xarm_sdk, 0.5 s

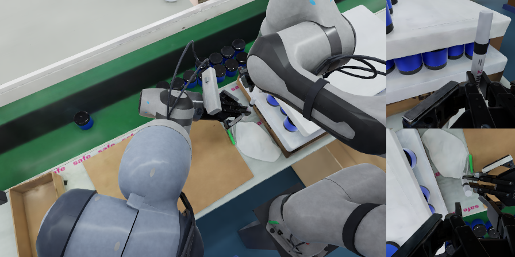R 343 -331 324, 2 -1 -100, 31 95 0, 40. L 344 -322 180, -36 -86 -36, -93 38 1, 13. Camera 74 23 970, 35 -19 -92, -48 -88 0
right.set_servo_cartesian([342.5, -330.8, 324.2, -179.8, 1.4, 161.9])
right.set_gripper_position(385)
left.set_servo_cartesian([343.7, -321.6, 179.7, 177.8, -68.7, -110.1])
left.set_gripper_position(128)

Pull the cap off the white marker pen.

right.set_servo_cartesian([341.2, -328.3, 309.5, -179.8, 0.3, 160.1])
left.set_servo_cartesian([345.4, -321.5, 178.3, 179.3, -69.9, -111.1])
left.set_gripper_position(3)
